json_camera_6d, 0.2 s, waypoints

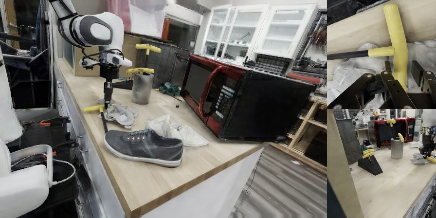R -240 -17 675, -15 96 22, -31 -26 92, 36. Camera 313, 19 -91 -38
{"arm": {"position": [-0.240, -0.017, 0.675], "rotation": [-0.939, -0.072, -0.335, -0.306, -0.262, 0.915], "gripper": 0.036}}

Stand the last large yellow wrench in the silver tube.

{"arm": {"position": [-0.239, -0.011, 0.676], "rotation": [-0.940, -0.082, -0.330, -0.299, -0.263, 0.917], "gripper": 0.000}}
